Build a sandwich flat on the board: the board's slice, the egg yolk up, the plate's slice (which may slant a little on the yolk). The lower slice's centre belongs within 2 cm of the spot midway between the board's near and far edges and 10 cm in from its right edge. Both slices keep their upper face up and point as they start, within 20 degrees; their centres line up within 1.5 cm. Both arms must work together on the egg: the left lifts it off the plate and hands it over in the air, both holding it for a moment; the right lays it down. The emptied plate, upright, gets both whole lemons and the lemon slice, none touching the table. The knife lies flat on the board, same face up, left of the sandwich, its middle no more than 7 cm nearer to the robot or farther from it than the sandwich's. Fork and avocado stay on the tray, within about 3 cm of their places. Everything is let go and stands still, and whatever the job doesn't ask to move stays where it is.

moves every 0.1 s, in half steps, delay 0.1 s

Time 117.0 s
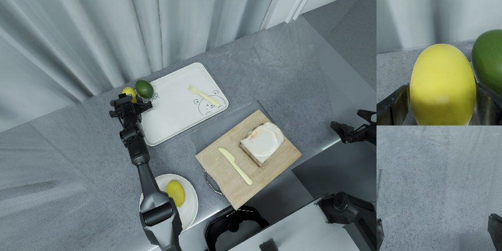C569 R627651318469557576592500538099 L440678350475550583596500529054

L513452473
L513446471
L509470480
L505494489
L502512496
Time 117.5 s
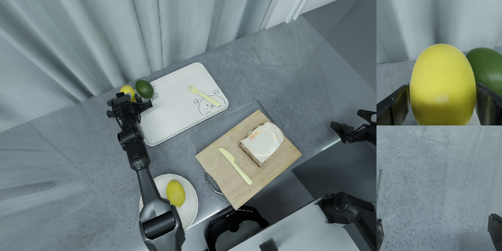C569 R627651318469557576592500538099 L442667345474548584596500529054

L501520498
L501518498
L500516500
L500514500
L500510500
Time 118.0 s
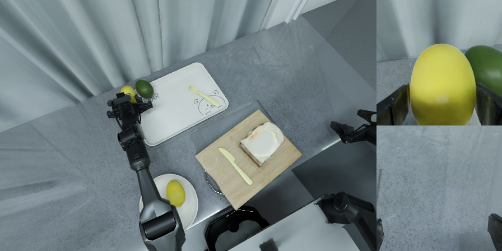C569 R627651318469557576592500538099 L442668345475549583596500529054

L497508501
L499508502
L499508502
hold
hold
L500494500
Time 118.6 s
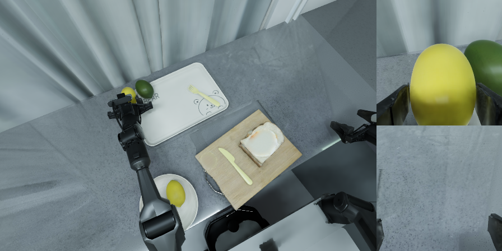C569 R627651318469557576592500538099 L442670345475551582596500529054

L500494500
L500494500
L500494500
L500494500
L500496500
L500496500
L500496500
hold
L500496500
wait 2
L509494471495500497500
L518492442489500495500
L516492450491500496500
L516492446491500496500
L521500435487502494500
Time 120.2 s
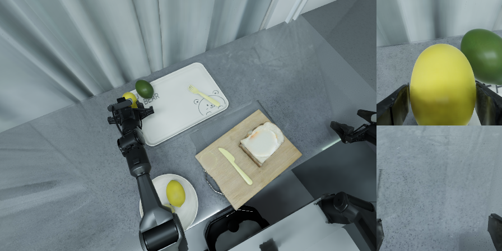C569 R627651318469557576592500538099 L444667338476555580596500529055

L524508425485502493500
L526510420485502493500
L530514417484502492500
L528518420484502492500
L529522419484502492500
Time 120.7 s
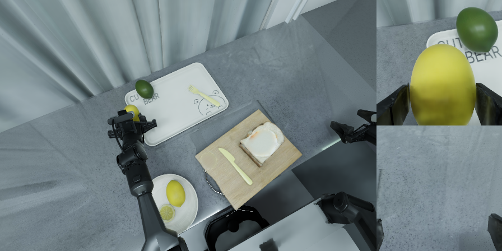C569 R627651318469557576592500538099 L449664324477560577596500528055

L530528417484502492500
L531534418482502492500
L531536418483502490500
L532538416483500490500
L531542419483500490500
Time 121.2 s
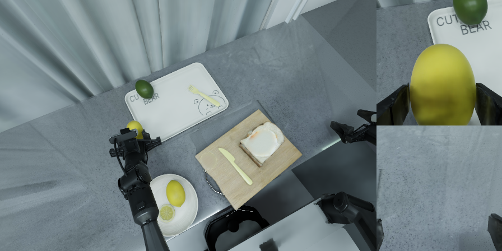C569 R627651318469557576592500538099 L454661305478564574596500528055

L531546419483500490500
L530548417483502490500
L531552419483502490500
L531552418483502490500
L533556418484500488500
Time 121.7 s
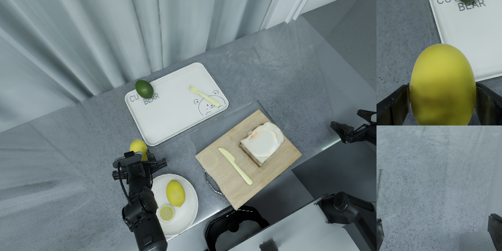C569 R627651318469557576592500538099 L459659288478566572596501528055

L532558420484500488500
L532560420484500488500
L532560420484500488500
L532562422484498488500
L532564422486498487500
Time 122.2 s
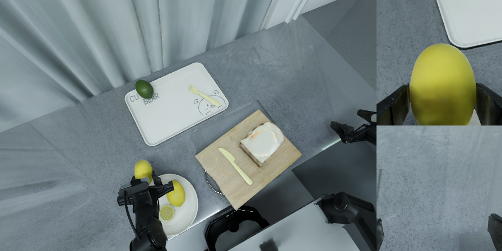C569 R627651318469557576592500538099 L465659271477566572596502530055

L532568422486498487500
L530568426486498487500
L524564452484498486500
L519576469484500486500
L515586478483500484500
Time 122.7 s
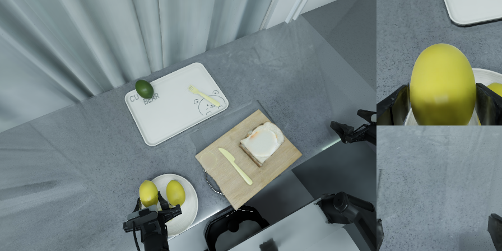C569 R627651318469557576592500538099 L469660257474564573595503532055

L511592481483500485500
L509584484484500486500
L508578488486498487500
L507574494485500484500
L505572498485500484500
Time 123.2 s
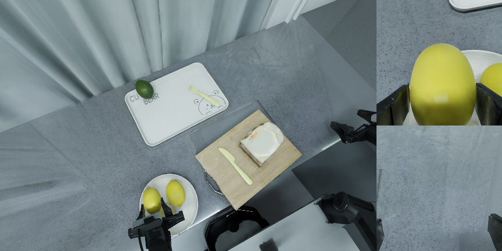C569 R627651318469557576592500538099 L471666252473563572594503533055

L506572501483500484500
L506576501483500484500
L506578501483500484500
L506576501482502483500
L508572502480502482500
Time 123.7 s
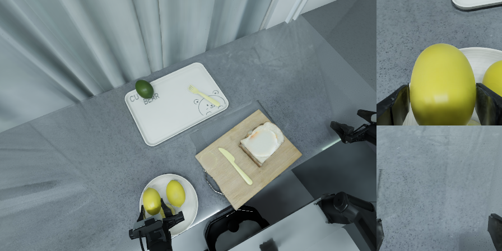C569 R627651318469557576592500538099 L471668252471561574594504534055

L508568502481502480500
L509568500481502480500
L509568500481502480500
L511568501481502480500
L511560501482502483500
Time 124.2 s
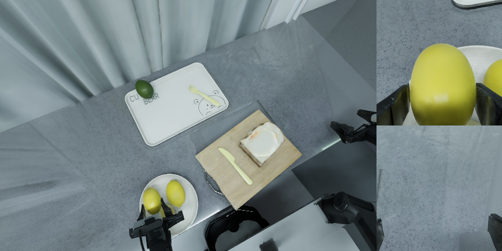C569 R627651318469557576592500538099 L471670252472562573594503533055

L509546500486502487500
L507530499491502491500
L504518500494502495500
L503508499
hold
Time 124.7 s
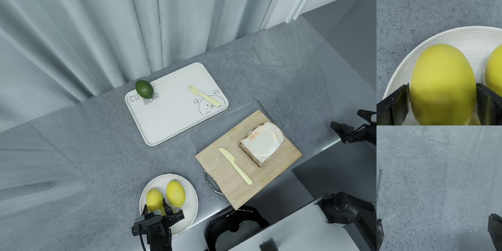C569 R627651318469557576592500538099 L471677252477569569594499533055

hold
hold
hold
L499498502500500500515
L499498502500500500515
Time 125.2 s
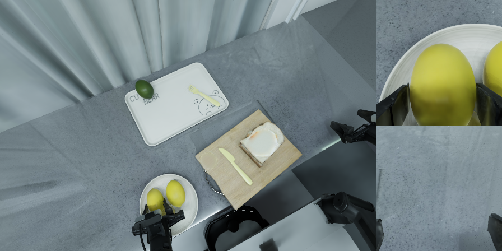C569 R627651318469557576592500538099 L472677252478570568595499532055

L499498502502500501509
hold
hold
hold
L506472483
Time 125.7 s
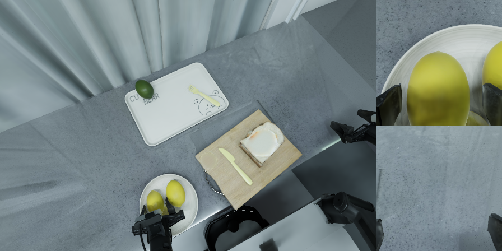C569 R627651318469557576592500538099 L472677252478570568595499532069

L512446464
L512422435497498501500
L508412416494498504500
L499418398490494507500
L491428390490492508500
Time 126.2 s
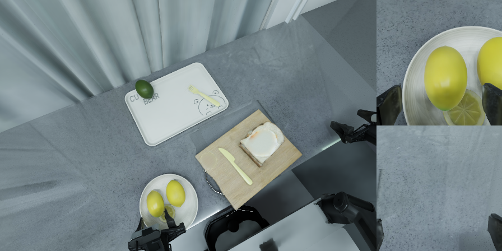C569 R627651318469557576592500538099 L473667244477570568594499533069

L491440399490490508500
L496448417492492507500
L505466456
L509484486
L508494506504504495500
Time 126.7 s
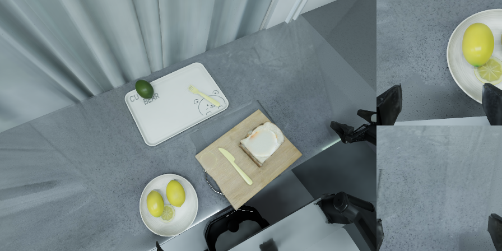C569 R627651318469557576592500538099 L469653222464573559590511542069

L507496510507502494500
L506496511507502494500
L506498511507502494500
L505498509504502495500
L502500505
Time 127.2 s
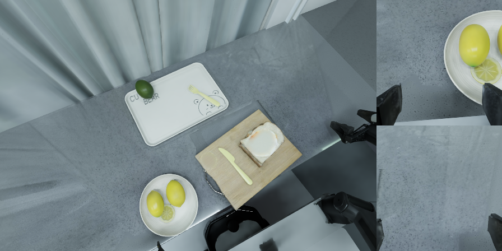C569 R627651318469557576592500538099 L470653223465572560591510541069

hold
hold
hold
hold
hold
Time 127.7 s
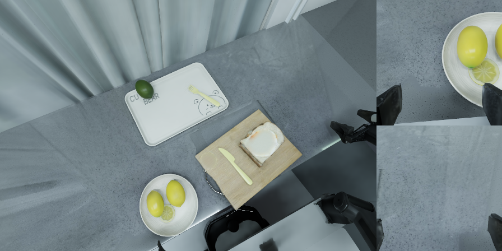C569 R627651318469557576592500538099 L470653223466572561591509540069

hold
hold
hold
hold
hold
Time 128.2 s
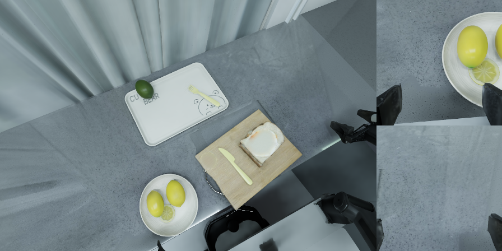C569 R627651318469557576592500538099 L470653223466572561591508540069

hold
hold
hold
hold
hold
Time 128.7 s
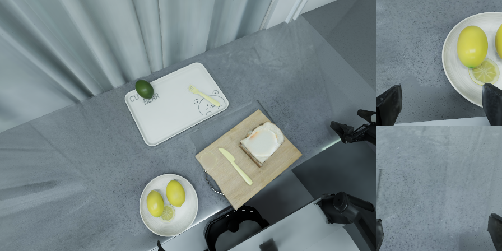C569 R627651318469557576592500538099 L470653223466572561591508540069

hold
hold
hold
hold
hold
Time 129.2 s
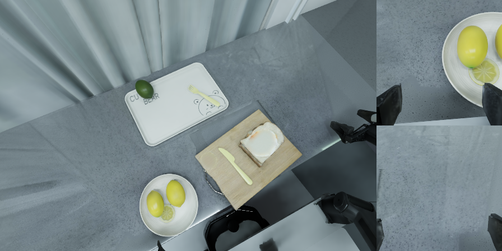C569 R627651318469557576592500538099 L470653223466572561591508541069

done
